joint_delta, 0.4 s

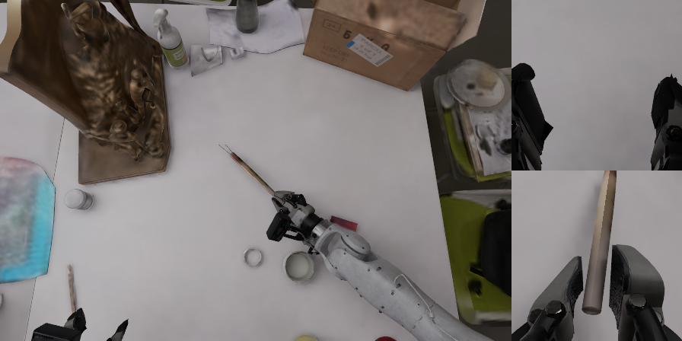R joints -28 -75 -1 -50 -60 3 -9, 603 34 75, 67 67 -33, 71 -44 55, 20. L joints -37 46 39 -131 26 -10 -39, 329 418 242, 75 -16 -64, -22 -98 0, 80. Camera 461 99 940, 25 -1 -97, -3 -100 0

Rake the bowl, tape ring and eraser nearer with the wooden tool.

R486477496578497482450481 L500500500500500500500501
